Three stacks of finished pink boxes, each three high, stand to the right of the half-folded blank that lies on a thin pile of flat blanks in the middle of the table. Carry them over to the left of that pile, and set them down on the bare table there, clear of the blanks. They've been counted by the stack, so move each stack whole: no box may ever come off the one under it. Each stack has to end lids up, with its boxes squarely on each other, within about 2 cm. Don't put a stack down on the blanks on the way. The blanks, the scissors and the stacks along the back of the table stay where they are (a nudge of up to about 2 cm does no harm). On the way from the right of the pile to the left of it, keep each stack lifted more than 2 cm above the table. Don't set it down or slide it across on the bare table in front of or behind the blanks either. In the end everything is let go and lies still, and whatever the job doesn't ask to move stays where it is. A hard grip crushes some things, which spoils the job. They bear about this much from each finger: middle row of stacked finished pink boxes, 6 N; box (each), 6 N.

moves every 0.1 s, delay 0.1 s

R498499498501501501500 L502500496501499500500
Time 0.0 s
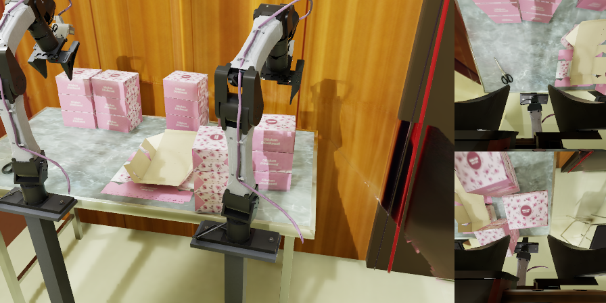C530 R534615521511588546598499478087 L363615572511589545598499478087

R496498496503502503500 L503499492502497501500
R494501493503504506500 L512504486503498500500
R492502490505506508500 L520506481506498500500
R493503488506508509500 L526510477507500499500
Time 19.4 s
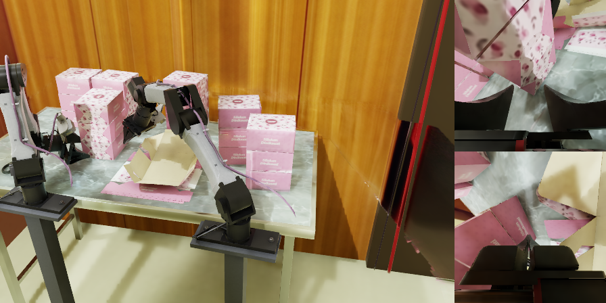C530 R408679578461585535570552452000 L375680573582521553543540419069

R498499501
R499502500
R500503499
R500505499
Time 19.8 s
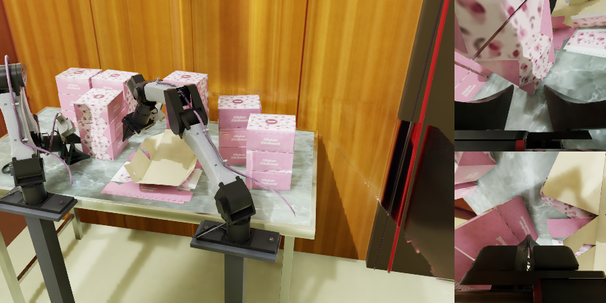C530 R407678579460584536570553452000 L375681573582521553543540419069

R500505499
R500505499
R500505499
R500505499
R500505499
R500505499
R500505499
R500505499
R500504499
R500504499
R498517499499501498500 L497499503500499501500
R496531498498502496500 L494498506500498503500
R491530501500503497500 L492499506498497502500
R487525503502503497500 L489497510500497502500
R479518503505503498500 L485496515502495502500
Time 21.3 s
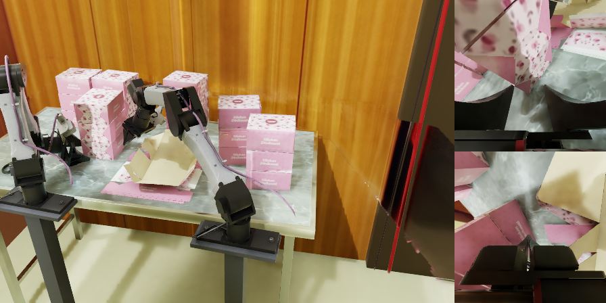C530 R407683579463585536571551451000 L375683571582523553544534417069

R473514504508504499500 L483496517502494502500
R470513505510504501500 L482497518502494502500
R470515504510505501500 L480497519503495501500
R472515505510506502500 L477495518505495502500
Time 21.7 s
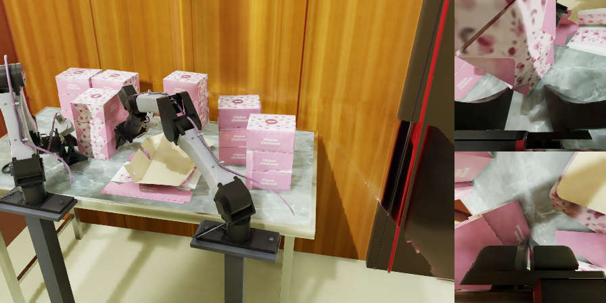C530 R399687581462581545570557456000 L372683574579524557548534419069

R473517504510506503500 L477494515505496502500
R473517502510506504500 L476493513505496502500
R473519500510506504500 L476493512504496501500
R472517500510506506500 L475493512504496501500
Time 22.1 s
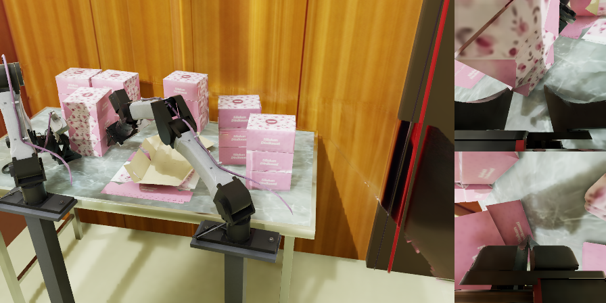C530 R390686586460570560563568463000 L364683577574525563554535423069

R471515500510507508500 L475494511503495501500
R469511501510507511500 L474494511503495502500
R468507502511507512500 L474496511502495502500
R468506501510506514500 L474496512502495502500
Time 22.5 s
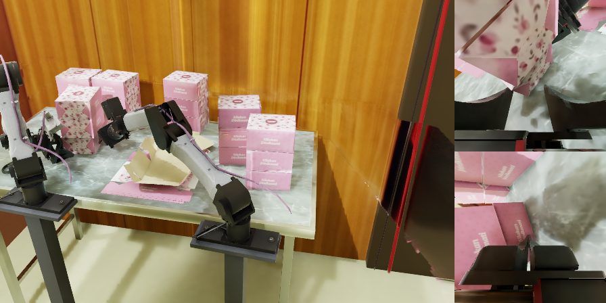C530 R381686591458553573552580472000 L356683579568526569560535428069

R468504500510505515500 L474497512502494502500
R469501499509503515500 L476497511501495502500
R471500498507502514500 L479496510501496501500
R475499495505501512500 L482495509502497501500
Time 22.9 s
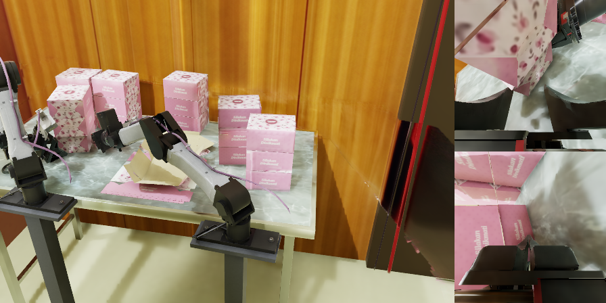C530 R373687594456536582538590481000 L349684581563527573564535432069

R479499494504500510500 L486495508502498501500
R482499492503499507500 L490495507
R485500491501498505500 L492495507
R493497496501500502500 L494495505
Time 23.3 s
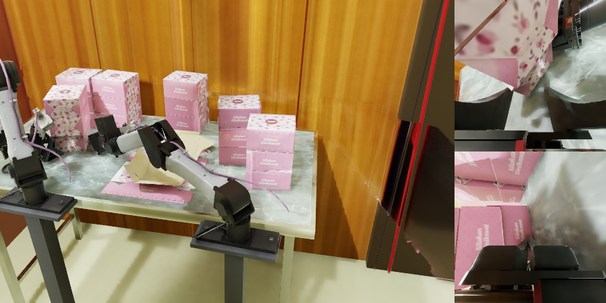C530 R369687596455529584531594485000 L346684582561527575566535433069

R499494501501501502500 L495495504502500501500
R503493504501502501500 L496495504
R503493504 L496495504
R506483502502500502500 L493489498503500502500
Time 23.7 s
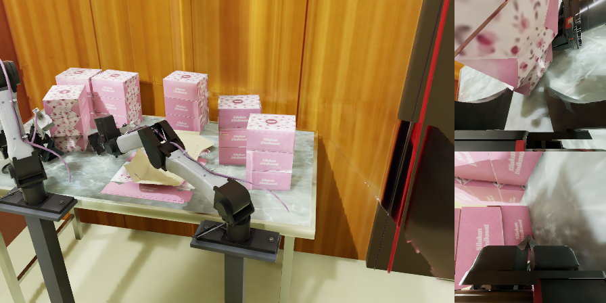C530 R369687596455529584531594485000 L346684582561527575566534433069

R508473500502499502500 L489484493503500502500
R508474500 L489482496506501503500
R506474503 L488481505510502506500
R503474504503500503500 L491484509509502506500
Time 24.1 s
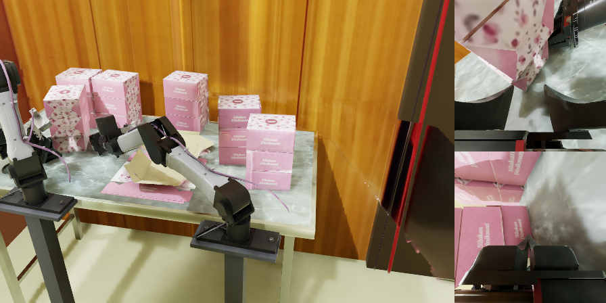C530 R371687595455530584531594484000 L345683578561528574568530433069

R502475504503500503500 L492486508507502505500
R502475504503500503500 L492487508506501504500
R502474504503500503500 L492486508506501504500
R502476504503500503500 L494489506505500503500
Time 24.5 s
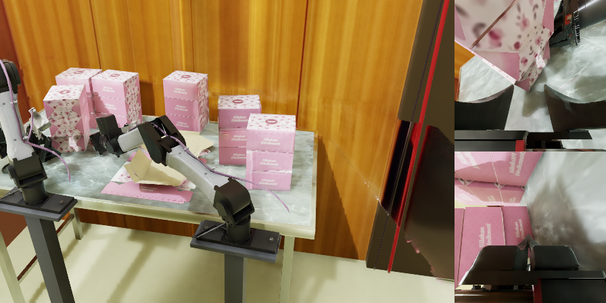C530 R371686595455529584531594484000 L344682579561527574566534433069

R501483503 L497493504503500501500
R501494501 L499497501
R500504499
R500506499
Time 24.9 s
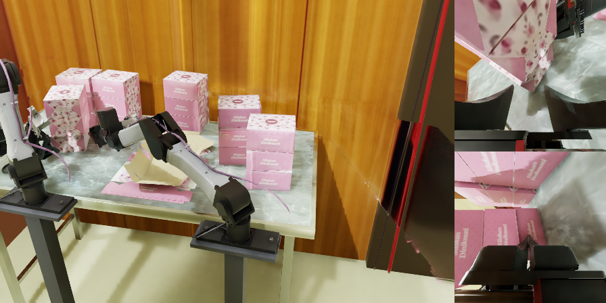C530 R371679596454525585528595487000 L343680580561526575565538434069

R500504500
R500504500
R500504500
R500504500
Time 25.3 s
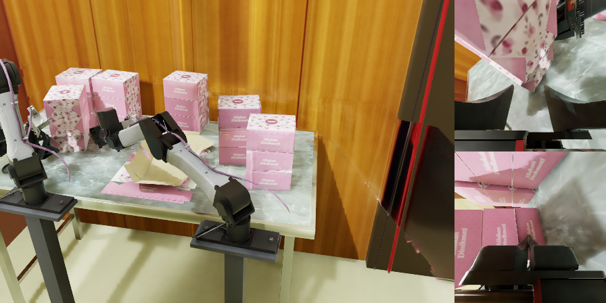C530 R371680596454525585528595487000 L343680580561526575565537434069

R500504500
R500504500
R500504500
R500504500
R500504500
R500503500
R500503500
R500503500
R500503500
R500503500
R496503496499499499500 L497501503
R493503493 L495501507
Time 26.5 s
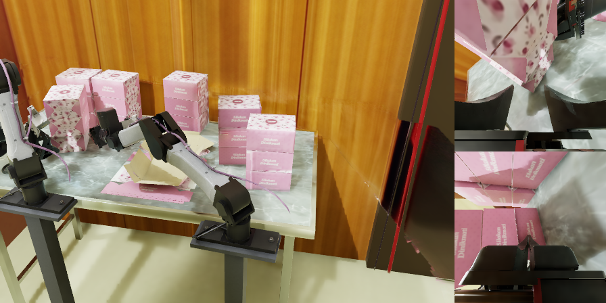C530 R371680596454525585528595487000 L343679580561525575566537434069

R490503490500498499500 L492503511499500500500
R487502487500497500500 L492507512497500499500
R484501484500496500500 L491510513496500498500
R481502480500496500500 L491512514495500498500
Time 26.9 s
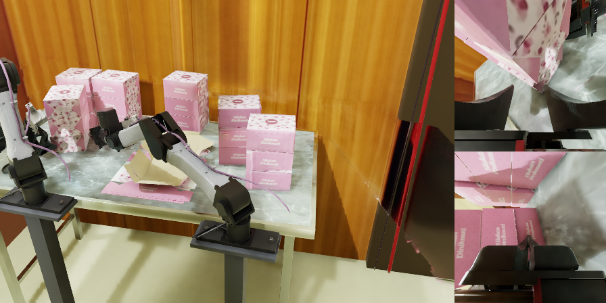C530 R371680596454526585529595487000 L339678585560525576565541436069

R478502477500495500500 L492513514495500498500
R478502477500495500500 L493513513495500498500
R481502480500496500500 L496513510495500497500
R484502483500496500500 L497513508495500497500
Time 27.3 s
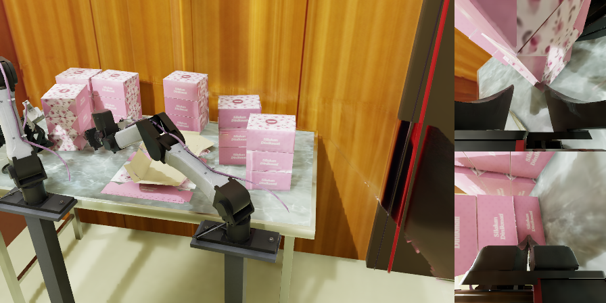C530 R367680591451526583529595488000 L335678590560525576565541436069

R489502488 L500510504496500498500
R493502493500498500500 L502506501498501499500
R496502496500499500500 L504504497499501499500
R498502498 L504503494
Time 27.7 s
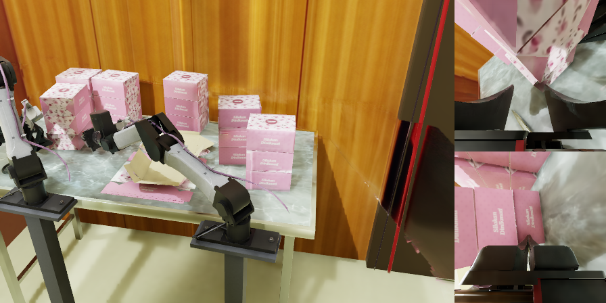C530 R366680590450526583529595488000 L333678592559525576565541436069

R500502500500500500500 L505501493500502500500
R500502500 L504500491499502500500
R501502501500501500500 L504499491499501500500
R502502503 L502499492
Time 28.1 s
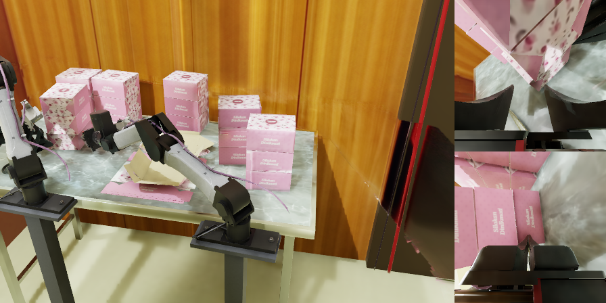C530 R366680590450526583529595488000 L334679590560526575566537435069

R502502503 L502500494
R502501502 L503502495
R502501502 L504502496
R501502502 L505502496
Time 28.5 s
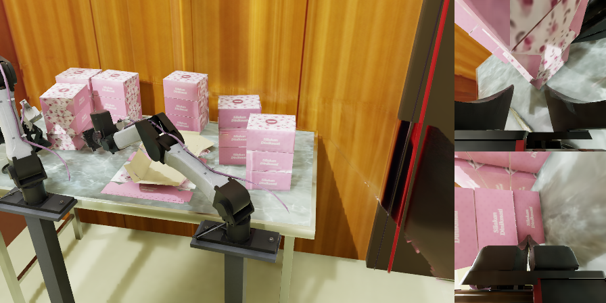C530 R366680590450526583529595488000 L333678589560526576565539435069

R501502502 L505502496
R501501502 L504502496
R501501501 L504503496
L503503497
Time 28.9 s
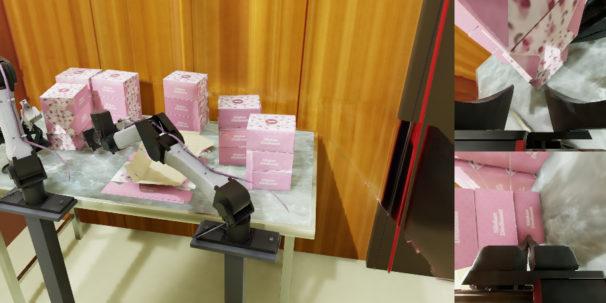C530 R366680590450526583529595488000 L334678589560526575565539435069

L503503497
L502502498
L502502498
hold
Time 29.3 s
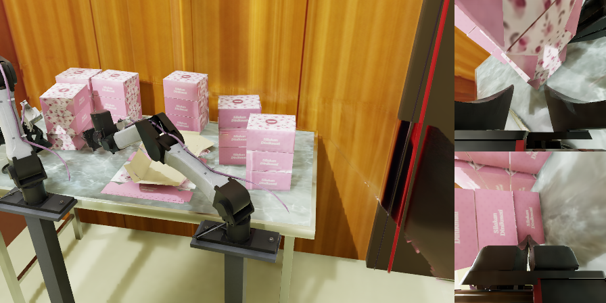C530 R366680590450526583529595488000 L334678588561526575565539434069

hold
hold
hold
R501487501501500501500 L496494502503500503500
R502472501502500503500 L492488503507501506500
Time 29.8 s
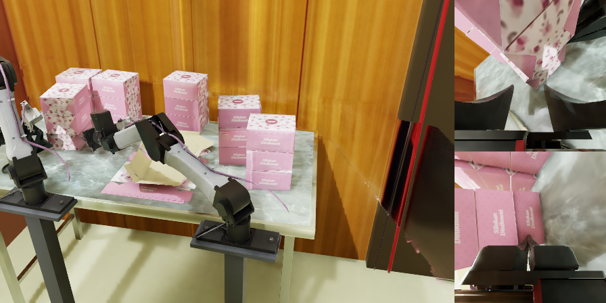C530 R366680591450526583529595488000 L335678588561526575565538434069

R503458502504499504500 L489484504510502509500
R512453496503499503500 L486483496510502510500
R521448490503499502500 L483482489509502511500
R528441486503499502500 L485481482506500509500
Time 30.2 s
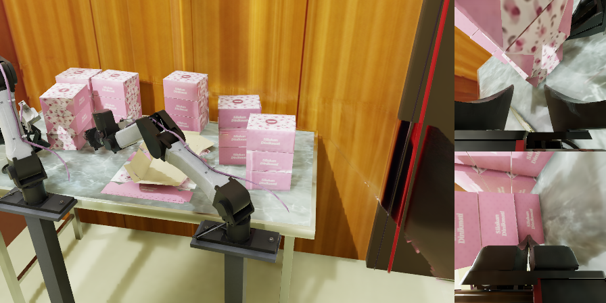C530 R369679590451526583529595488000 L334677584561526575565540435069

R530440483503499502500 L489481479504499509500
R529448483 L493483480502498507500
R530454484502499500500 L500486481498497506500
R532458484 L508490479493496504500
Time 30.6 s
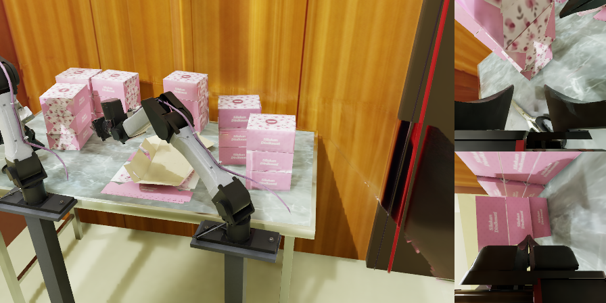C530 R378667586451525583529595489000 L333672575558527577567538436069

R533458484501499499500 L515495475488496500500
R535455485 L520498476486496499500
R536454485502500500500 L523499480487497500500
R535458485 L525498482488498500500
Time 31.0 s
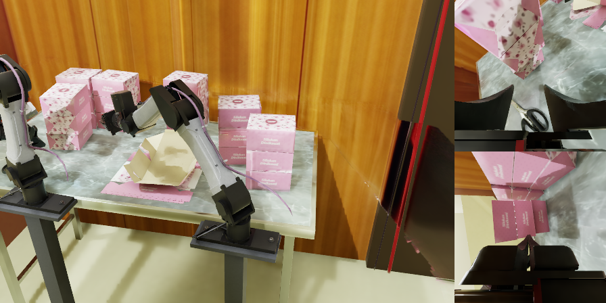C530 R389659582452527583530594487000 L338667568555534576568535436069

R536461485502500499500 L528499484488499500500
R538464484 L530500486488499501500
R538467484501500498500 L529500488489500501500
R539468484501500498500 L529502489489499500500
